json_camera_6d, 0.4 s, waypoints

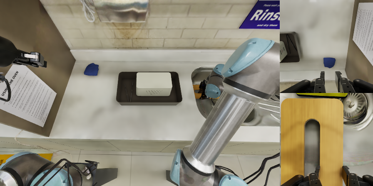R 461 19 1004, 2 49 87, -1 87 -49, 46. L -346 -101 452, 3 2 100, -100 -3 3, 24. Camera 932, -1 -48 -88
{"right": {"position": [0.461, 0.019, 1.004], "rotation": [1.000, -0.001, -0.017, -0.007, 0.872, -0.489], "gripper": 0.046}, "left": {"position": [-0.346, -0.101, 0.452], "rotation": [-0.032, 0.999, -0.016, -0.999, -0.032, 0.032], "gripper": 0.024}}

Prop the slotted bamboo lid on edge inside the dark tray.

{"right": {"position": [0.480, -0.025, 0.861], "rotation": [0.964, -0.248, 0.092, 0.263, 0.940, -0.216], "gripper": 0.006}, "left": {"position": [-0.346, -0.101, 0.452], "rotation": [-0.032, 0.999, -0.016, -0.999, -0.032, 0.032], "gripper": 0.024}}
